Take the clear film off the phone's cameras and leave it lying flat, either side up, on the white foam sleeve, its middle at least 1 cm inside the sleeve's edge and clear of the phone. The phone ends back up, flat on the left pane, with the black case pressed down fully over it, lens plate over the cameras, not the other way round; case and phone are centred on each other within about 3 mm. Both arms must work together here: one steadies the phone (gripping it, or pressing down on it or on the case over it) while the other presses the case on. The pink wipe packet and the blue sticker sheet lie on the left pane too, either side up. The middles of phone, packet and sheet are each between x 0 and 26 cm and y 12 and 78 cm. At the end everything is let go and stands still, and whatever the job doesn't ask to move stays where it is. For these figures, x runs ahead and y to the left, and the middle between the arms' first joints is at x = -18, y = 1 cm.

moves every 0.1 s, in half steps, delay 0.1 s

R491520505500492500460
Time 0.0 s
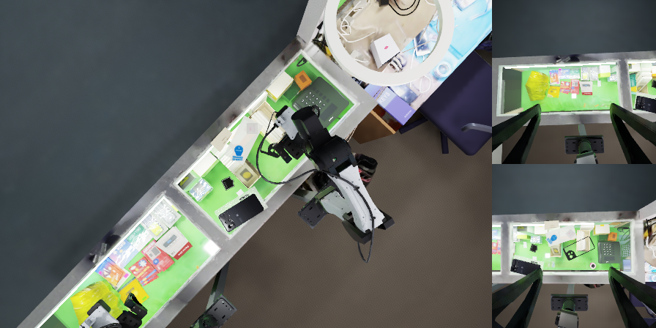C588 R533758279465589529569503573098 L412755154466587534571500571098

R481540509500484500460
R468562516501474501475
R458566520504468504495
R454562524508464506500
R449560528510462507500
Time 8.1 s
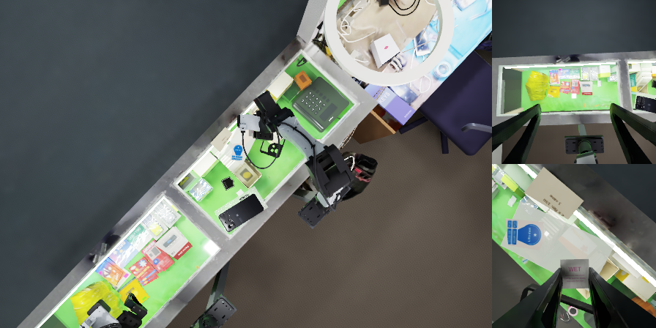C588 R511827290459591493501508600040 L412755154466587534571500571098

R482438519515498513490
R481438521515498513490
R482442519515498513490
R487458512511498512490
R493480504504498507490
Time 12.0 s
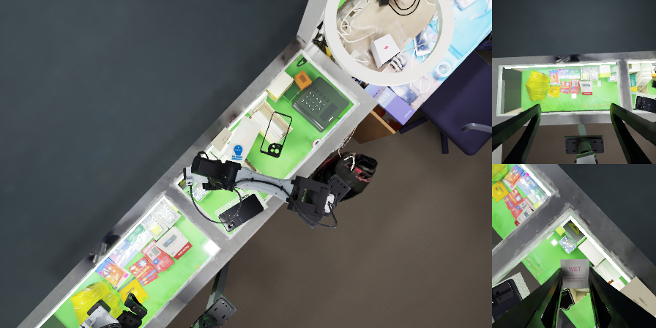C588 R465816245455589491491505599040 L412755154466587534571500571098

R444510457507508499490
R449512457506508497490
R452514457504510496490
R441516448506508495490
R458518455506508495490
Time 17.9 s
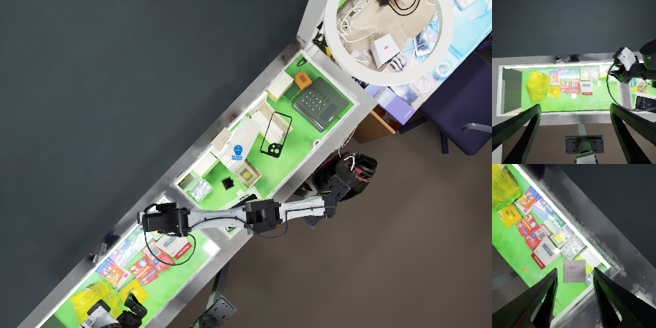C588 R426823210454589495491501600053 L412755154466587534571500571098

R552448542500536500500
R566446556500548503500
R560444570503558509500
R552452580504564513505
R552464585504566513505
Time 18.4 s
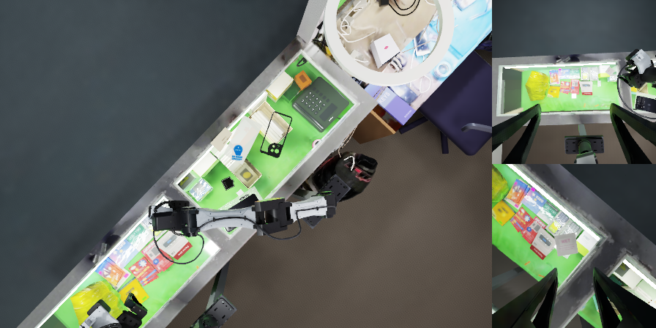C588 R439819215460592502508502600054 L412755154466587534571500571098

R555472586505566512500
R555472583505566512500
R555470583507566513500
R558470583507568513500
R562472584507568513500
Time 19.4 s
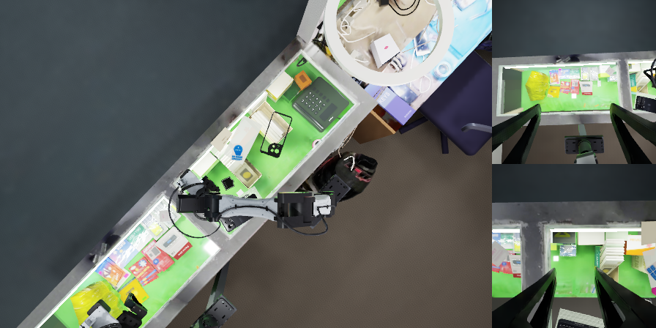C588 R461817239470591529571501571057 L412755154466587534571500571098

R588484580508566503500
R593486580508566500500
R596490580508566500500
R598492579509566497500
R600494576509564497500
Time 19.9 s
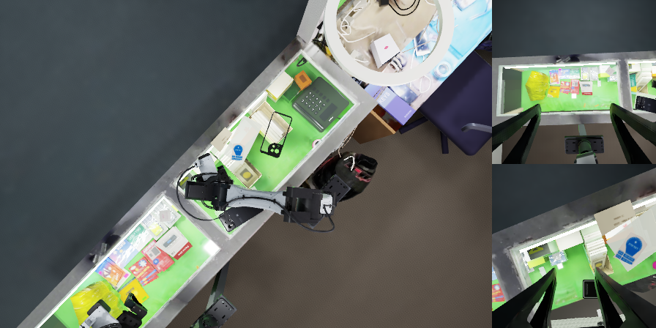C588 R473816252480590538591503541057 L412755154466587534571500571098

R601496573510564496500
R599500569510560496500
R595502564510556496500
R576500547510542496500
R569504539509536495500
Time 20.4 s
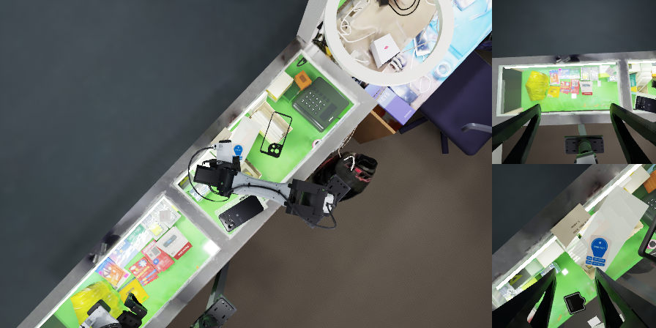C588 R485818264494591542600503509057 L412755154466587534571500571098

R562508532509532495500
R561510531510530493500
R554514526510524493500
R543516520510516493500
R538520517510512493500
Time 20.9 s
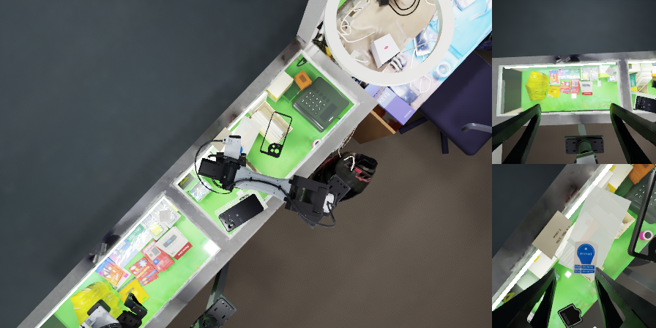C588 R491821267500591542600502495057 L412755154466587534571500571098

R530520518510510496500
R529518519510510496500
R528520518510510496500
R526522517510510493500
R528524515510508493500
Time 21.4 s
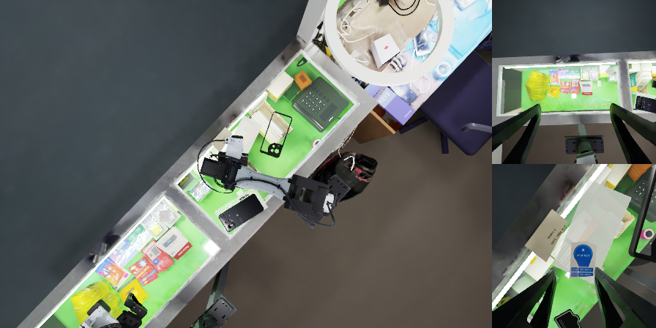C588 R492823268500591542600503494057 L412755154466587534571500571098

R528520515509508492500
R529520514509508492500
R529518514509508492500
R529518514507508490500
R532518514509508489500
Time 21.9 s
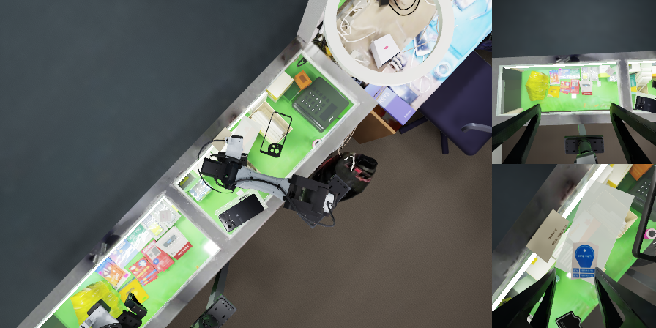C588 R491824268499590543600504493057 L412755154466587534571500571098

R526514514507506490500
R519510509506504495500
R510504505
hold
hold
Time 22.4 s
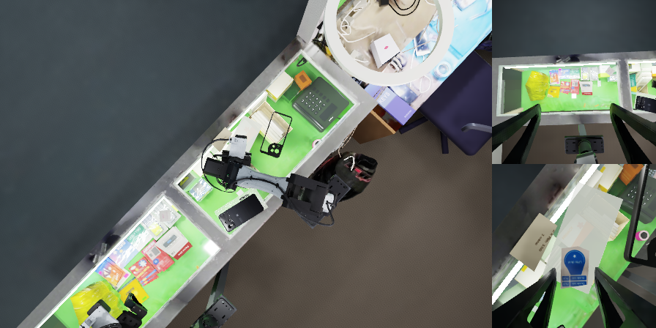C588 R495826270504589546600500490057 L412755154466587534571500571098

R497498500
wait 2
R499504501499504499500
R500510503499508499500
R501510504499508499500
R498510504
R496506504
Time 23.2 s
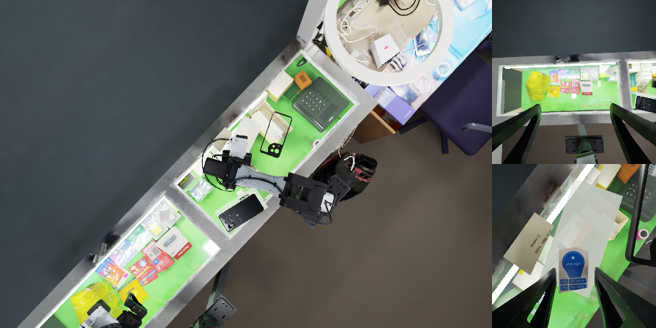C588 R496828270506589546599499487057 L412755154466587534571500571098

R494508503
R494508503
R494506503
R496506501
R496506501
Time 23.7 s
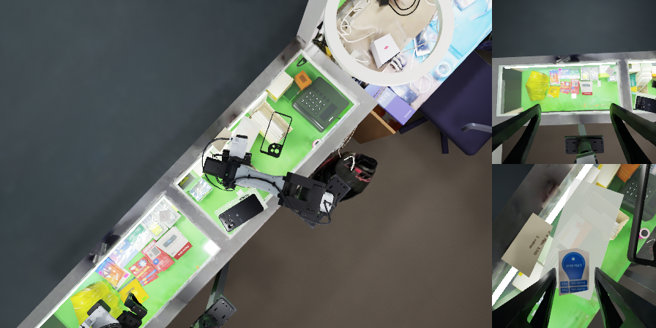C588 R496829270506589546599500487057 L412755154466587534571500571098

R497506500
R497504500
R497504500
R497504500
R497504500
R497504500
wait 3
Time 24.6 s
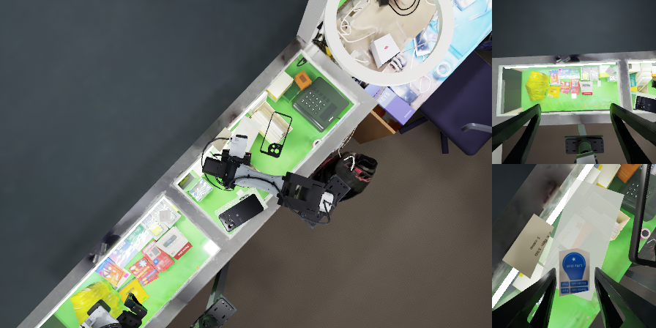C588 R495829270506588546599500486057 L412755154466587534571500571098

hold
R500504497497500500473
R500504497497500500473
R504504496496500498486
R506504495496500498489
R506504495496500498489
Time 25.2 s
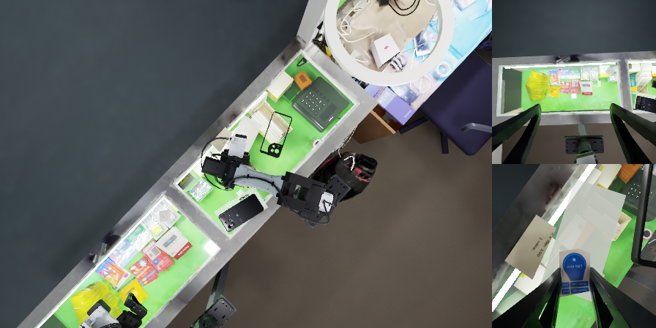C588 R495829271506588547599501486043 L412755154466587534571500571098

R506504495496500498489
R506486495
R506468495
R504446496
R504426496
R501430499
R503440497
R506450497
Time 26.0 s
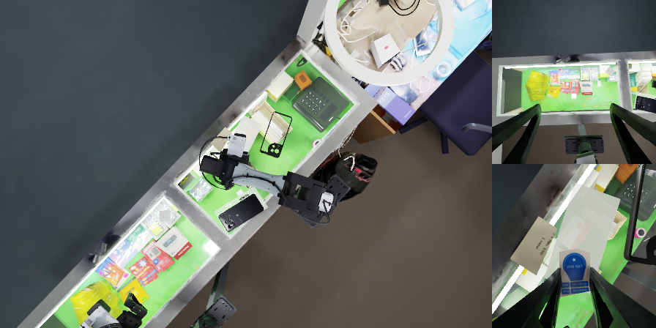C588 R495826270509589544599497486043 L412755154466587534571500571098

R503452500505498506490
R499452501505498509490
R496452501505498509490
R497456503504498507490
R499470501504498504490
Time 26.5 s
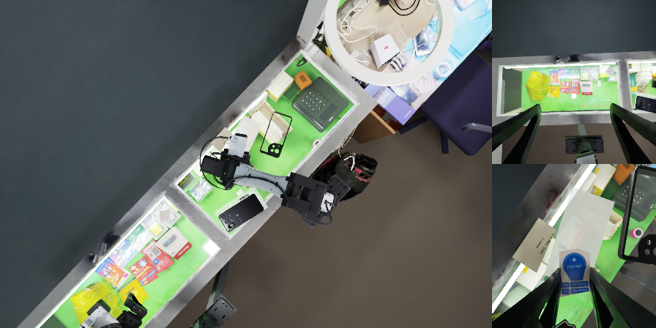C588 R496823270508589544599498486043 L412755154466587534571500571098

R497484503
R497492503
R497496503
R496496501
R497498503
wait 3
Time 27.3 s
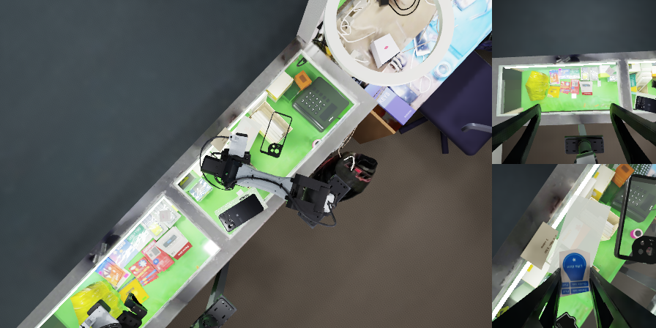C588 R496820270507589545599500486043 L412755154466587534571500571098

hold
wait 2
R490492490500494500490
R482484481500486500490
R467484462500472500490
R456488440500460500490
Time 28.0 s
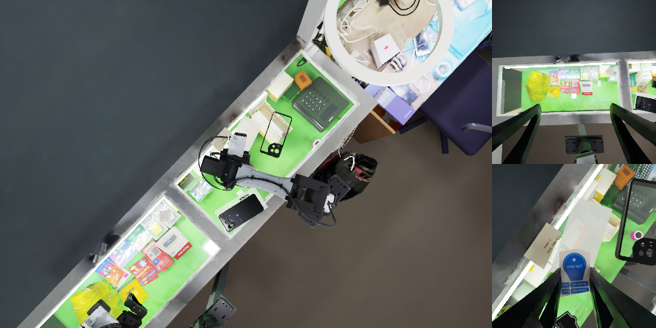C588 R494818270505589546599500489043 L412755154466587534571500571098

R446492427500450500490
R439494426499446501490
R435498427497444503490
R432500427497444503490
R428500422497442506490
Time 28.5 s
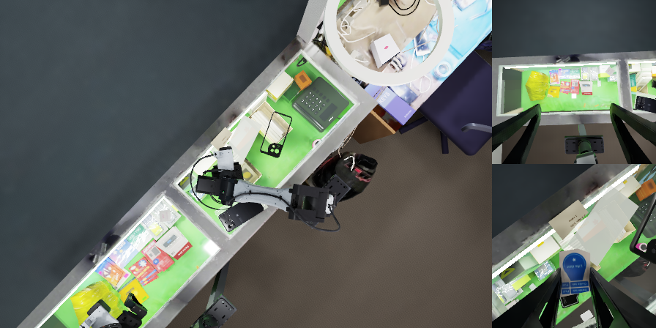C588 R486817257493588546598497520043 L412755154466587534571500571098

R424502418494442505490
R421502415493442507490
R418504415491440505490
R420512413491440505490
R421520412491440503490
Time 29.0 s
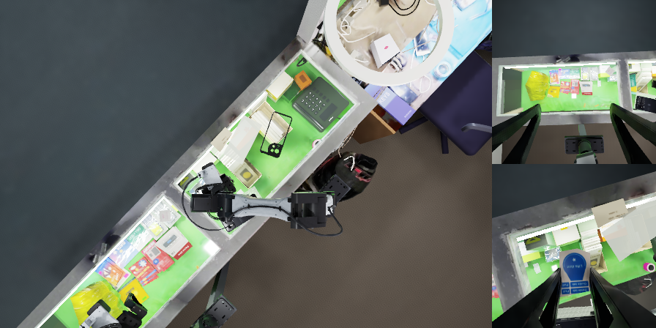C588 R475814243477588542585497553043 L412755154466587534571500571098

R424528409492438500490
R423532408493438498490
R423532405493438498490
R422530404492438500490
R423528402492436500490
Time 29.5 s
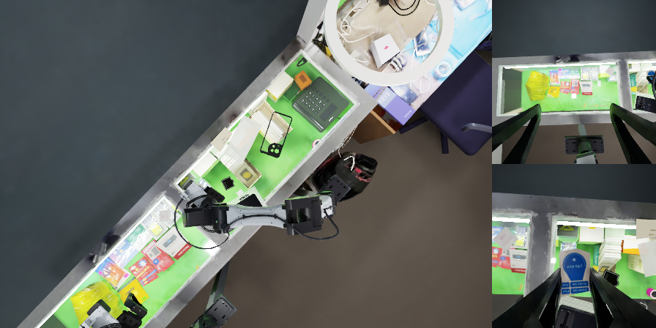C588 R463813230464588531561497579043 L412755154466587534571500571098

R424530404492436500490
R424532401492436500490
R426534400492436500490
R426536397490434498490
R429538397490434498490
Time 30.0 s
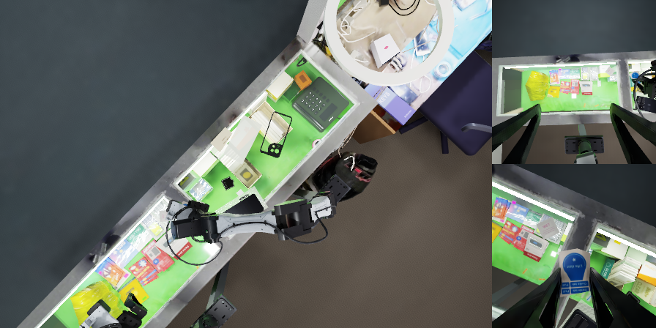C588 R451813216456588516530497596043 L412755154466587534571500571098

R434542400490436498490
R446548403493440495490
R466548422492454494490
R474554431492460491490
R481556438492464491490
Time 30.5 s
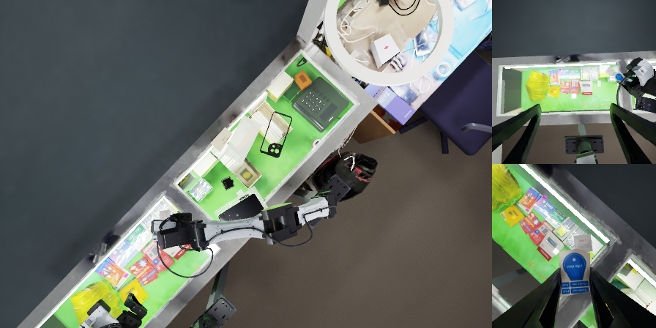C588 R439814203452588502499497600043 L412755154466587534571500571098

R480556443490468493490
R489564447490474493490
R496566455490480493490
R497564459490484493490
R494562462490486495490
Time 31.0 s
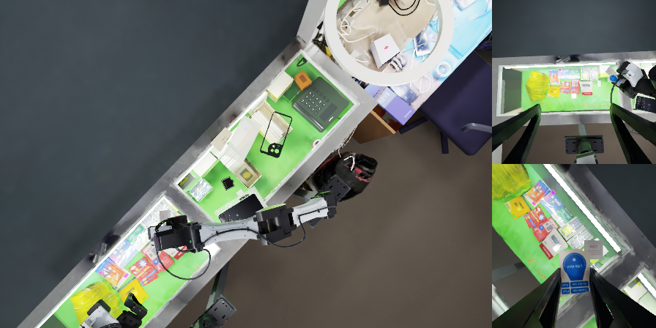C588 R437818200454589497487497599043 L412755154466587534571500571098

R493560463489488497490
R491558464490490498490
R491560464490490498490
R493564466490490498490
R496562466489492497490
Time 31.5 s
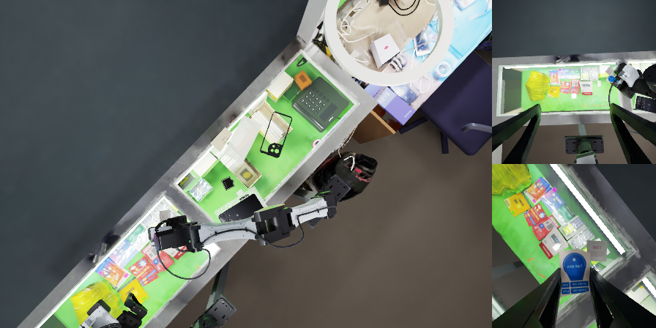C588 R436820199454589496485496599043 L412755154466587534571500571098

R497558467489492497490
R500556467489492497490
R501558469490492495490
R501558469490492495490
R501556469490492495490
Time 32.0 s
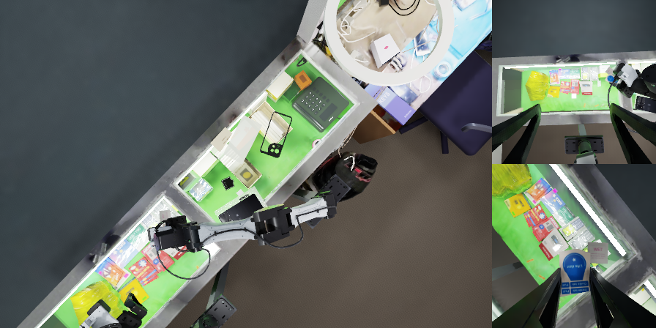C588 R435821199453588496484497599043 L412755154466587534571500571098

R504550472490494495490
R502530482493496495490
R496506490494498500514
R492492497497500503514
R492488500498500504511
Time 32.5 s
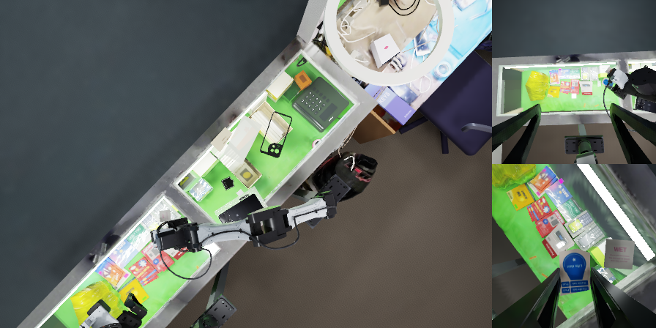C588 R437829195457590491481501598050 L412755154466587534571500571098

R494490503
R496490504
R497492503
R498492504
R497492503
R497492503
R497492503
R497492503
R497492503
R498494504
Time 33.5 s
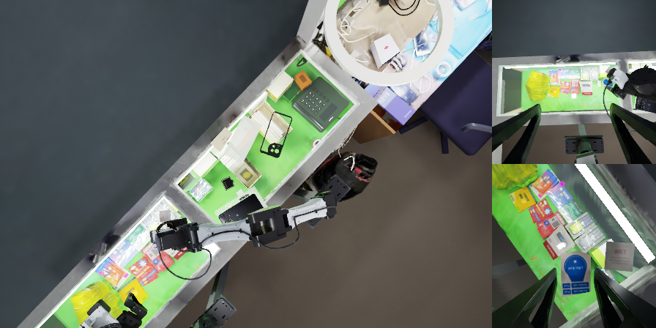C588 R436829194456589490481502598055 L412755154466587534571500571098

R500496503
R501496501
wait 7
R501478501
R501458501
R503436500
R506424500
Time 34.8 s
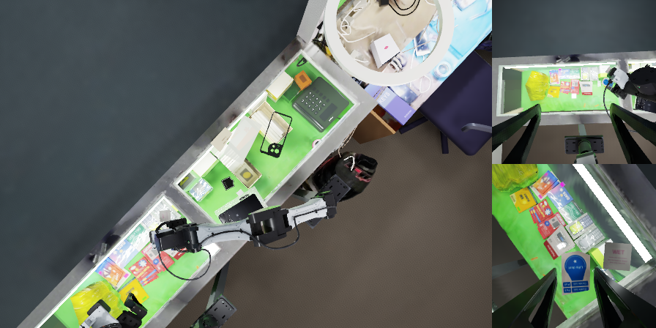C588 R436827194456589490481502598055 L412755154466587534571500571098

R538428508502494496500
R566436515503488489500
R580450519503484486500
R593474520505480482500
R602498525504480477500
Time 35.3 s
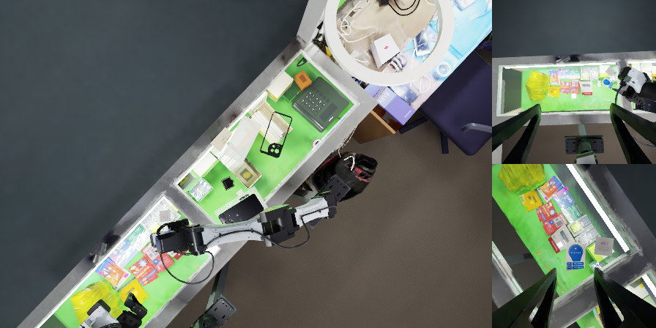C588 R442814195458590489476500597055 L412755154466587534571500571098

R608508531505478476500
R608508531505478476500
R605502528505478479500
R605500525504476480500
R607504527505476479500
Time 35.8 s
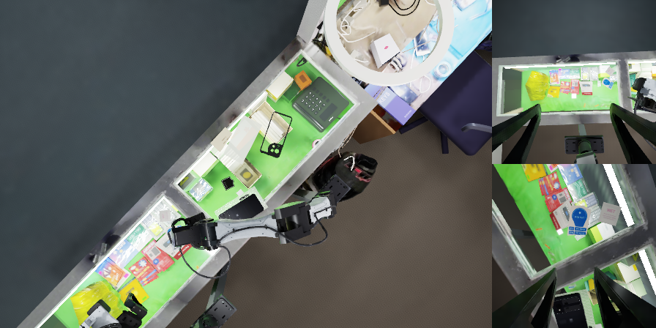C588 R460813200470595488464500593055 L412755154466587534571500571098

R608506528505476479500
R593508523505480482500
R591512522505480482500
R590512520505482482500
R573514517503486483500
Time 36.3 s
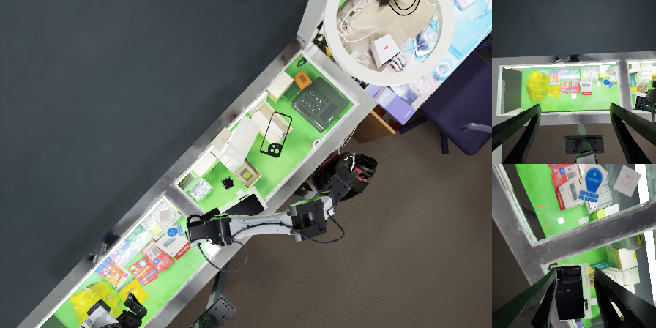C588 R475813204479597489452499588055 L412755154466587534571500571098

R563518515503490486500
R555526515503490486500
R548534513502494487500
R532536511500496492500
R521526508
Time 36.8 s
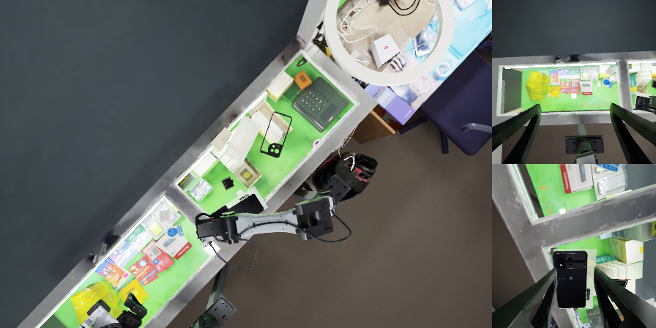C588 R484816206486599490446501584055 L412755154466587534571500571098

R512524508
R508522506
R510526505
R513530505
R513532505
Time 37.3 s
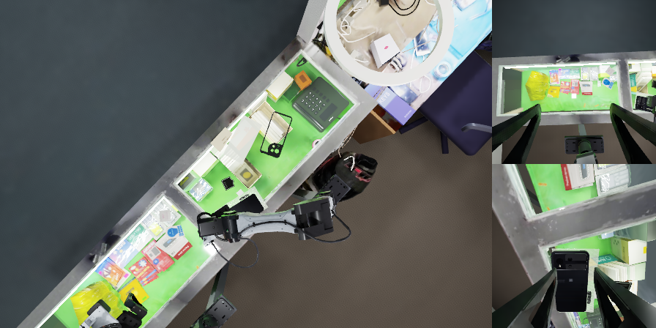C588 R485819206486598490446500584055 L412755154466587534571500571098

R513534505
R513532505
R513528505
R514526506500500494500
R515524505499500493500
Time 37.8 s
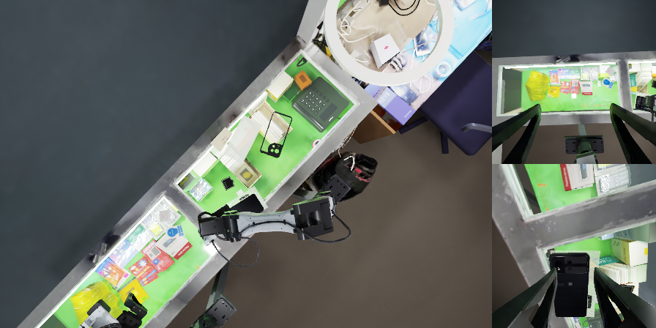C588 R484821206484598490446500584056 L412755154466587534571500571098

R517526506500500492500
R517526506500502492500
R515522505499502493500
R510516502
R506512500
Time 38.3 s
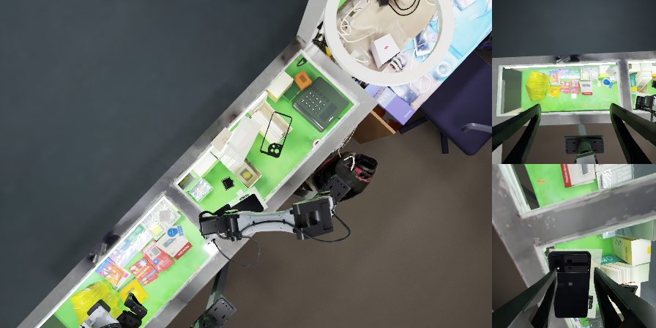C588 R486822207486599490446501584056 L412755154466587534571500571098

R501508499
R501506499
hold
hold
hold
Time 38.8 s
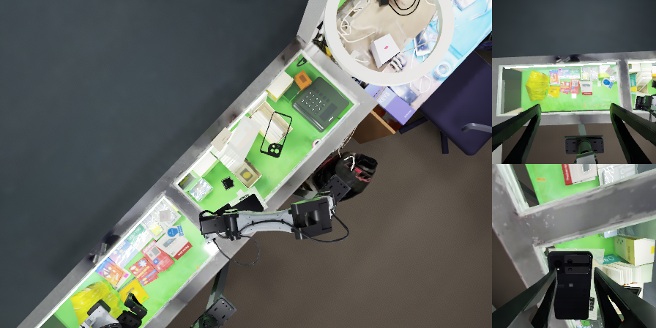C588 R486824207487599490446502584056 L412755154466587534571500571098

hold
R497506500
R494512500
R493514498
R494514500
R494512500
R497510500
R497510500
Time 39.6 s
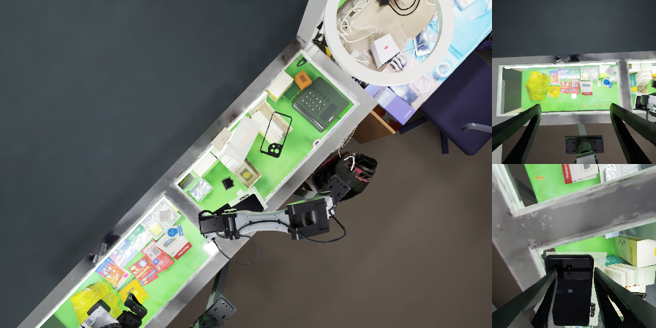C588 R486826207488599490446502584056 L412755154466587534571500571098

R497508500
R497504500
hold
hold
hold
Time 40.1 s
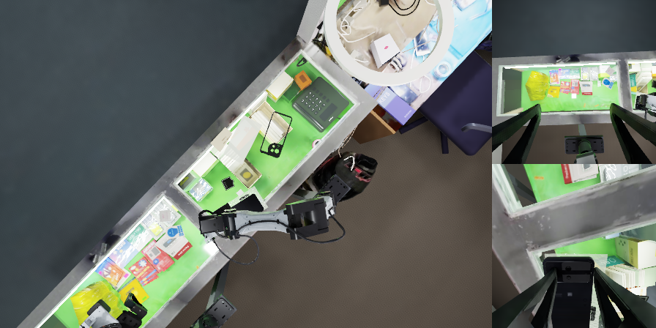C588 R485827207487599490446502584056 L412755154466587534571500571098

R500502500501500499471
R500500500501500499471
R504502499501498499484
R507502496500498497489
R506502497500498497489
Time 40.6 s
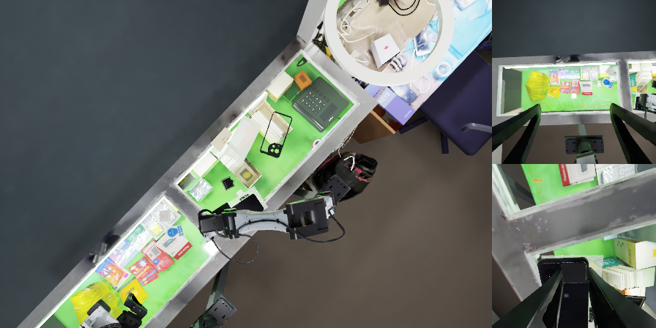C588 R484827207486598490447501585038 L412755154466587534571500571098

R506502497500498497489
R506482497
R506464500
R506444500
R499422499
R492428497
R492442500500500508490
R496456498500500508490
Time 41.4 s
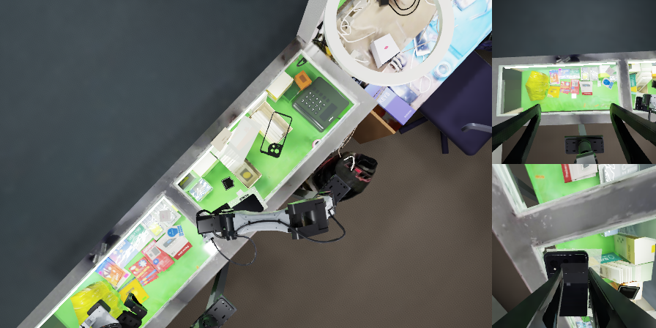C588 R485823207491599490447503585038 L412755154466587534571500571098

R493456498500500508490
R490456498500500511490
R487456498500500511490
R486460497498500513490
R487472498498500510490
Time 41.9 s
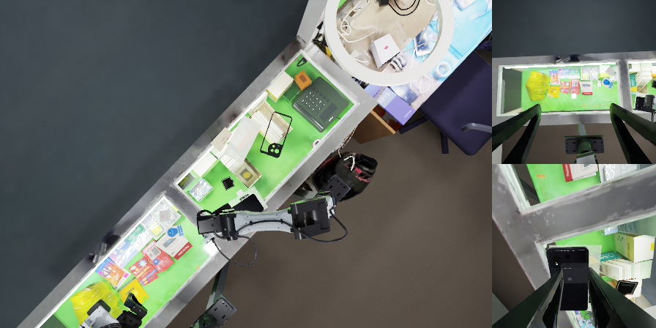C588 R486820207490599490447503585038 L412755154466587534571500571098

R494488500
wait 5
R502502514500508500490
R505502528500514500490
R511502553500528500490
R517502577500540500490
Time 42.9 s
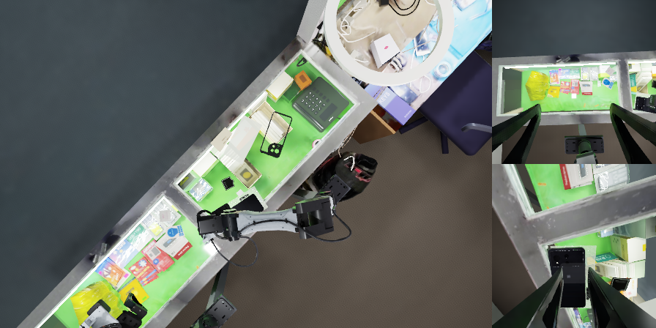C588 R485817208486599490448502586038 L412755154466587534571500571098

R523504593501550499490
R525506597501552499490
R520508569501538499490
R521510570501540499490
R521510576503542500490
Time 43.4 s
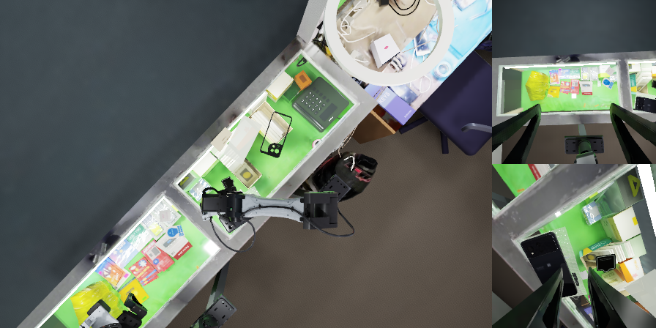C588 R488816223485599492472503596038 L412755154466587534571500571098

R519510564504536499490
R518508573504540499490
R518508579506544500490
R517508566506536500490
R521508576506540500490
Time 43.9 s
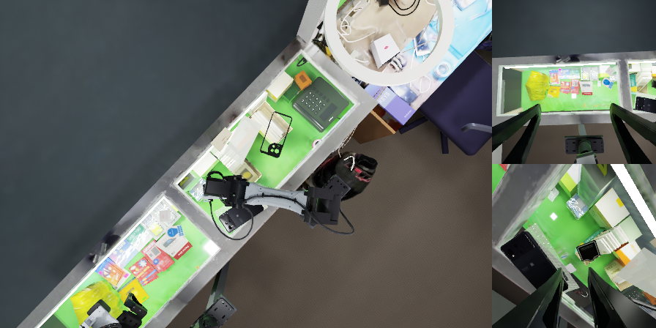C588 R490816235484599495495504600038 L412755154466587534571500571098

R521508579506544500490
R519510567504536499490
R521510576506540500490
R522508580506544500490
R517508566506536500490
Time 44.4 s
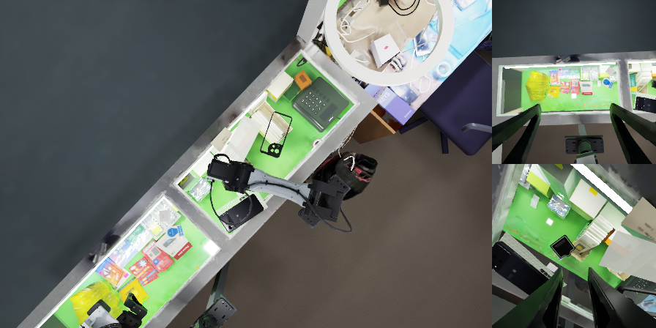C588 R492816247484599499517504598038 L412755154466587534571500571098

R518510576507540499490
R515510581506544497490
R513510570506536500490
R513514581506540497490
R515522584504544496490
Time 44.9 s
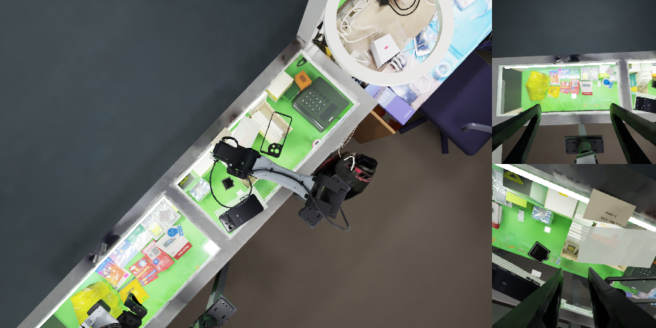C588 R495815260483599503539504592038 L412755154466587534571500571098

R510522570504536496490
R514528574503538494490
R514530571503538494490
R510530561503532494490
R513536561503530494490
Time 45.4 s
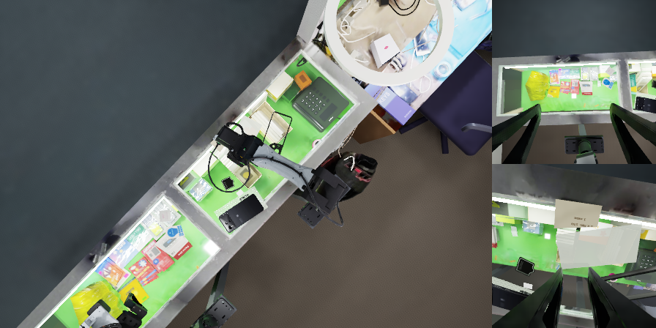C588 R497816272484599506558504582038 L412755154466587534571500571098

R509538554504528496490
R508538553504526496490
R505542544507520496490
R503542535507514496490
R502542528506512497490
